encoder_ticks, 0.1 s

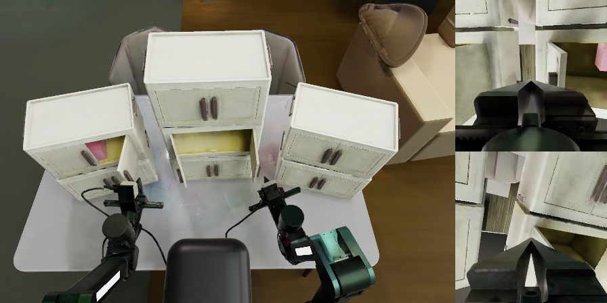R joints 14 101 23 73 0 -17, 411 -158 207, 96 24 -11, -26 93 -26, 0. L joints 0 81 21 57 3 3, 397 242 259, 99 -8 -7, 8 100 2, 0. Camera 5 -5 1063, 52 -3 -85, -5 -100 1
2213,3202,2314,2881,2043,1855,0,2052,2973,2290,2692,2086,2084,0

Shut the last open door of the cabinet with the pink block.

2213,3202,2314,2881,2043,1855,0,2112,3032,2356,2696,2107,2083,0
